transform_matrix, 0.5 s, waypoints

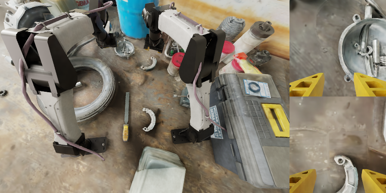R 519 -126 89, 33 -13 -94, -36 -93 0, 57. L 563 138 92, 48 -9 -87, -3 -100 9, 35. Camera 44 1 542, 34 -8 -94, -10 -99 5
right matrix: 0.875 -0.356 0.327 0.519 -0.333 -0.934 -0.125 -0.126 0.350 0.000 -0.937 0.089; gripper: 0.057
left matrix: 0.875 -0.034 0.483 0.563 0.013 -0.995 -0.094 0.138 0.484 0.089 -0.870 0.092; gripper: 0.035

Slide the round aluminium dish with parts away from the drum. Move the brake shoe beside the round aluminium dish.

right matrix: 0.872 -0.427 0.238 0.450 -0.411 -0.904 -0.115 -0.131 0.265 0.002 -0.964 0.066; gripper: 0.056
left matrix: 0.871 -0.044 0.489 0.585 0.003 -0.995 -0.095 0.131 0.491 0.084 -0.867 0.057; gripper: 0.034
